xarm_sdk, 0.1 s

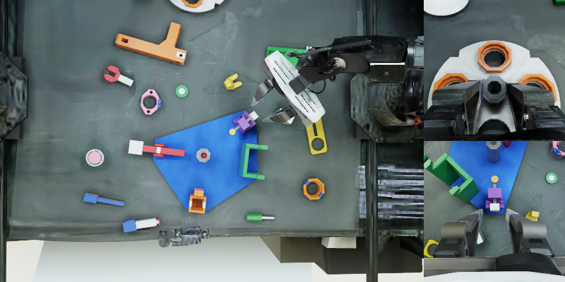R -35 -146 104, -31 40 -87, 79 61 0, 36. L 288 -6 40, -13 -68 -72, -99 17 2, 26. Camera -122 0 852, 3 -6 -100, 0 -100 6
right.set_servo_cartesian([-35.1, -146.2, 104.1, -180.0, -30.0, 127.5])
right.set_gripper_position(479)
left.set_servo_cartesian([287.5, -6.2, 40.5, 178.7, -43.9, -98.6])
left.set_gripper_position(347)

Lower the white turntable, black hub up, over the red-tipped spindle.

right.set_servo_cartesian([-35.1, -146.5, 103.9, -180.0, -30.0, 127.6])
right.set_gripper_position(492)
left.set_servo_cartesian([257.5, -32.3, 100.3, 183.5, -47.1, -109.0])
left.set_gripper_position(0)
